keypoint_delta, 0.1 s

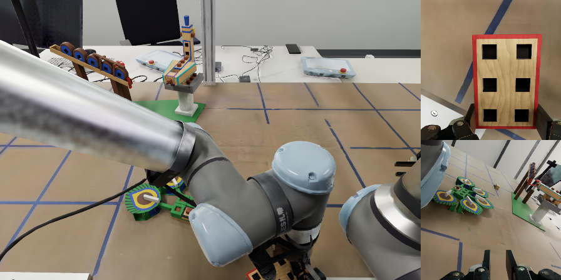R 433 409 355, -90 30 31, 14 -48 86, 20. L 157 531 188, 12 99 -6, -44 11 89, 64. Camera 587, 0 67 75, 100 1 0

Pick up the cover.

R500500500499502496501498504 L507452592591481455539480521
